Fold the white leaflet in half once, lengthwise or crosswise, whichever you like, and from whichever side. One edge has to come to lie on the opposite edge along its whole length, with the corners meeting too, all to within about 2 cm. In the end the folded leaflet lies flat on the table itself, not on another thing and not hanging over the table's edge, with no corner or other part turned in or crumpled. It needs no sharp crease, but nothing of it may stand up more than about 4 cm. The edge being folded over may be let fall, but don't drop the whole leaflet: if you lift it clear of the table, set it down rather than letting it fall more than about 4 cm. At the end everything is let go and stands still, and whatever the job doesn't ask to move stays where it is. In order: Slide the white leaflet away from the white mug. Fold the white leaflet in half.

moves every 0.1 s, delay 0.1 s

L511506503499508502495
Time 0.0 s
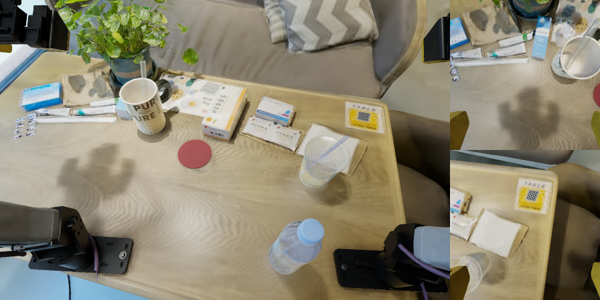C557 R596564333501589545600503492094 L421564345504588547600498495094

L521513507498516505495
L529518510497522507492
L529518513498525508494
L528517515499525508492
L528517516500525509494
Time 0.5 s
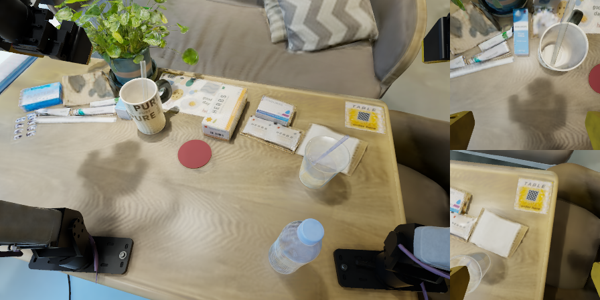C557 R596564333501589545600503492094 L431570346510591540596501473084

L529517516500526509492
L529517516500526509494
L528518516499526509492
L529518516499526509494
L529518515499526509492
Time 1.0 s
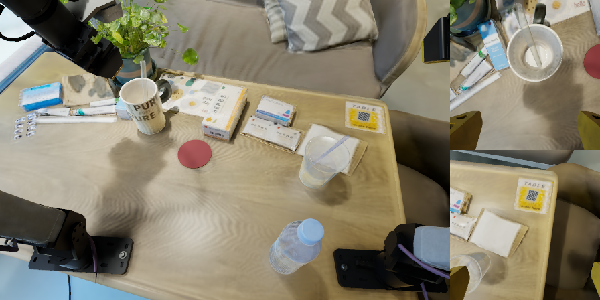C557 R596564333501589545600503492094 L443578350514594532581508442072

L530517515500527508495
L530515515500527508492
L530514516501527508494
L531513517501527507492
L531512517501527507494
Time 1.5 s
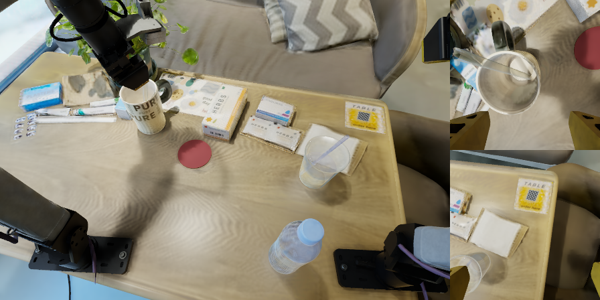C557 R596564333501589545600503492094 L456587354514597521556510418060

L531512516501527507492
L531513516500527507494
L531513515500528507492
L531514514499528507494
L530515512498528508492
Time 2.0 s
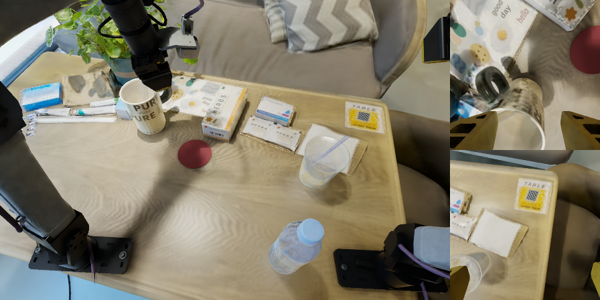C557 R596564333501589545600503492094 L470595360512598514521511403046

L529516510498528508494
L525519509497528509492
L521521508496528509494
L516528510495521508500
L512533511494514507500
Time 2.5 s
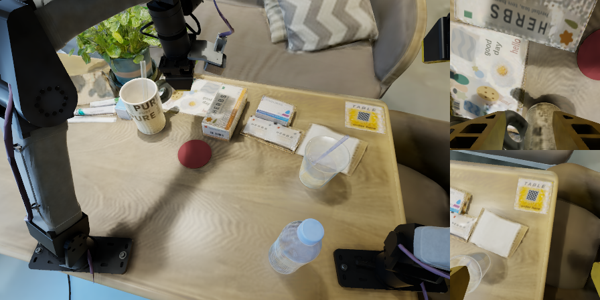C557 R596564333501589545600503492094 L481604365507599507487508401035

L508533510494508506500
L505529509495505504500
L503523508496504503500
L502518508498503502500
L502515508498502502500
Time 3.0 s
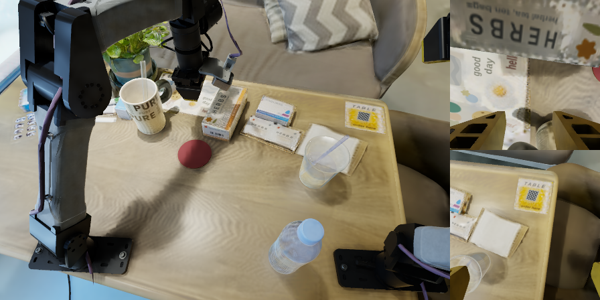C557 R596564333501589545600503492094 L483615367502600500481501402035

L501514507
L501512506
L500511505
L500510505498501501500
L500511504
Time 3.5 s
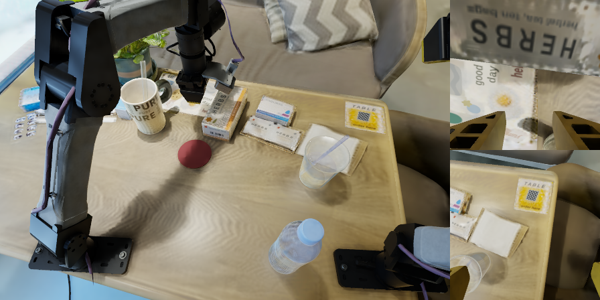C557 R596564333501589545600503492094 L484619370502600500480500402035

L499513504498500502500
L498509502
L498506502
L498504501
L498504501
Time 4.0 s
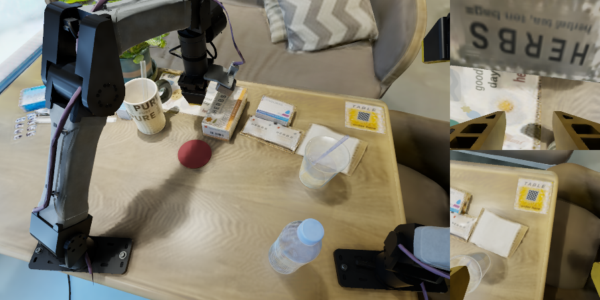C557 R596564333501589545600503492094 L485622371501600499479500402035

L498504501
L498504501
L498503501
L497501500
L497499499
L497499499
L498499499
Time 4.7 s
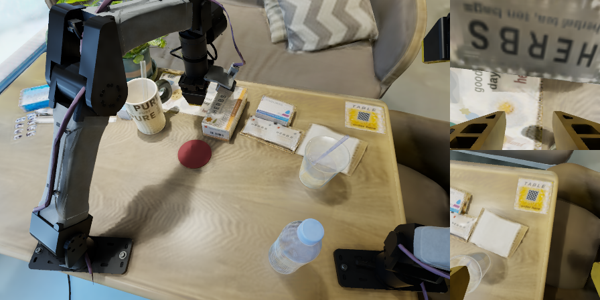C557 R596564333501589545600503492094 L484623371500600498480499402035

hold
hold
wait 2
L497508498
L492517496
L488525493
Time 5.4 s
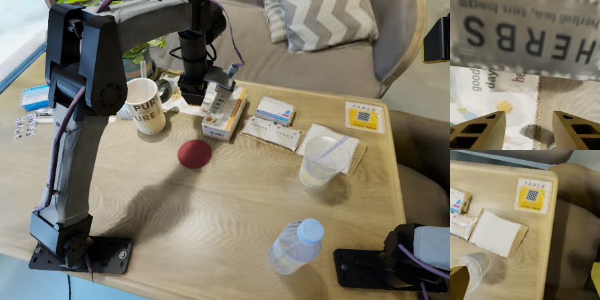C557 R596564333501589545600503492094 L483626370499600496479496402035

L487523495502499499500
L495514502505499497500
L502508508507500495500
L505505509507500496500
L504508508506500496500
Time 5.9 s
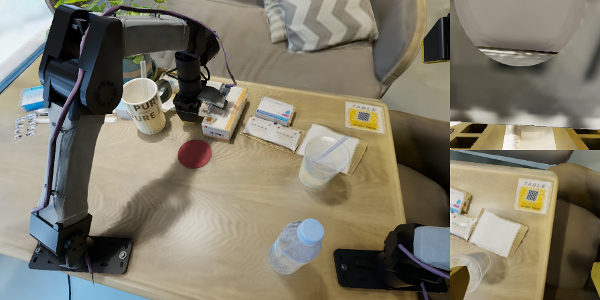C557 R596564333501589545600503492094 L478636366497600492480492402035

L504509508505500497500
L504511508505500497500
L504511508505500497500
L504511508505500497500
L504511508504500497465
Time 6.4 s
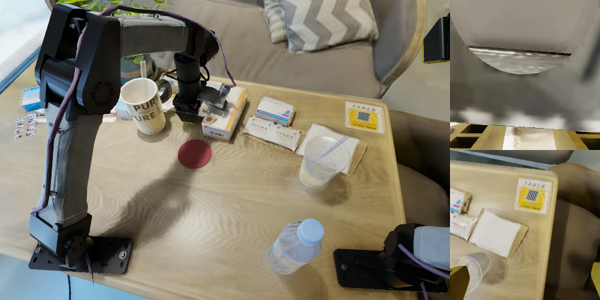C557 R596564333501589545600503492094 L478636366498600494480493402035

L504510508504500497465
L503510501501500499487
L501510497499500500493
L501509497499500500493
L501509497499500500493
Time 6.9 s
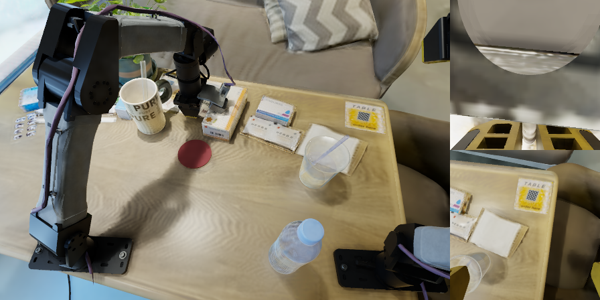C557 R596564333501589545600503492094 L479636369500600498480498402008

L501500497
L501490497
L500472496501500499493
L500454497503500497493
L499437496505500496493
L499421498507500495493
L503418497508500494493
L505424493506500495493
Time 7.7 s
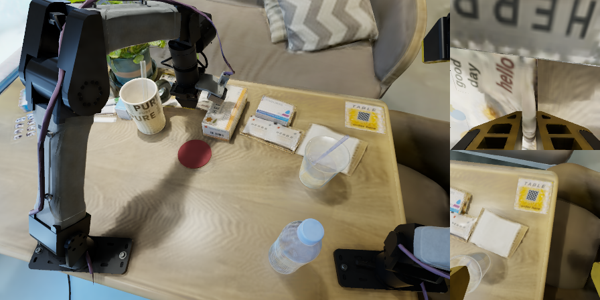C557 R596564333501589545600503492094 L479621370503600504480504402008

L508447487503500497493
L511464483
L512475483
L513477485
L511476490
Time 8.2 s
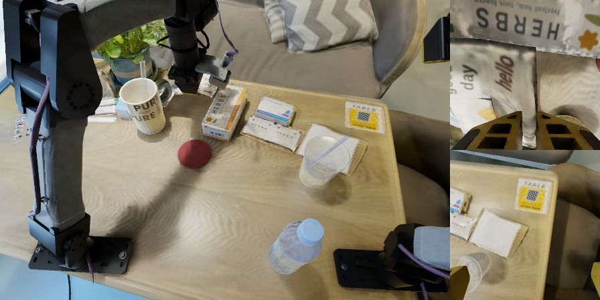C557 R596564333501589545600503492094 L483612367504600504479505402008

L510477492502498498493
L510478492502498498493
L510479492
L508481492
L506483494
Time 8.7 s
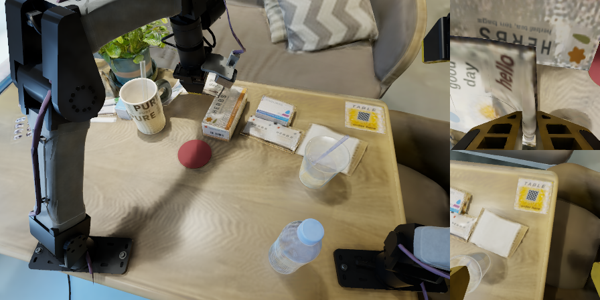C557 R596564333501589545600503492094 L486610366505600505480506402008

L503484495
L503484496
L503485496
L503485496
L502487497
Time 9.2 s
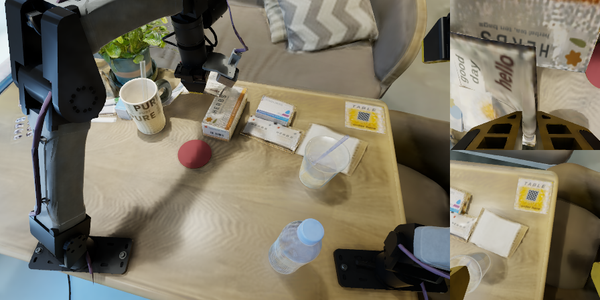C557 R596564333501589545600503492094 L486609365505600505480506402008

L501489497
L500490499
L500492499
L500495500
L500498500
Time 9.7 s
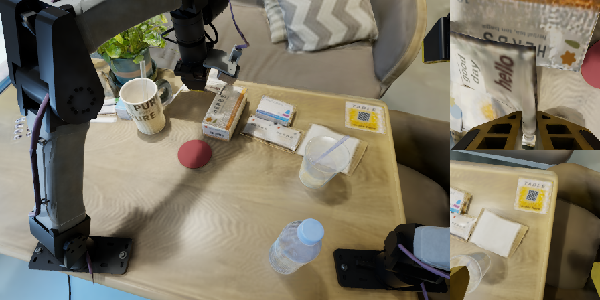C557 R596564333501589545600503492094 L487606364505600506481507402008

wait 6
L500502499
L500502499
L500502499
L507502486
L515502474
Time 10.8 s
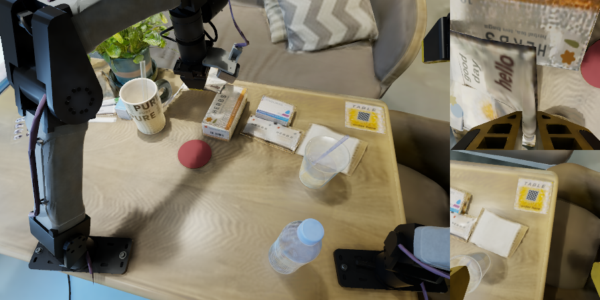C557 R596564333501589545600503492094 L487606364505600506481507402008

L522500464
L518496475
L512496476501497499493
L506498473500495500493
L504501465499494501493
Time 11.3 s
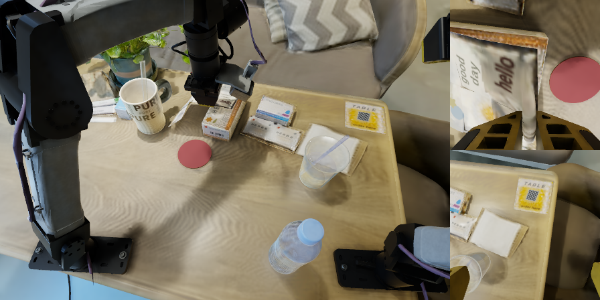C557 R596564333501589545600503492094 L493606350504600504478505403008

L505499474500496500493
L503498473500496500493
L500499472500495501493
L497501463498494502493
L499500471499495501493
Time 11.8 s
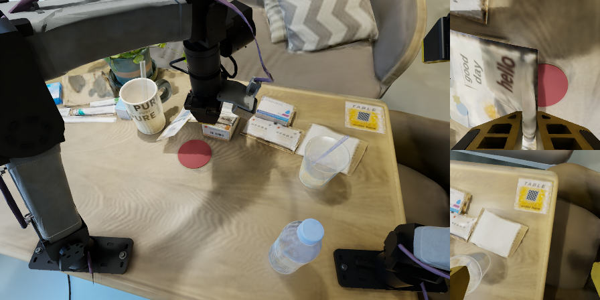C557 R596564333501589545600503492094 L494606336503600501481502402008

L499499470499495501493
L497501468498494501493
L495502461497494502493
L498501470498495501493
L498500469499496501493
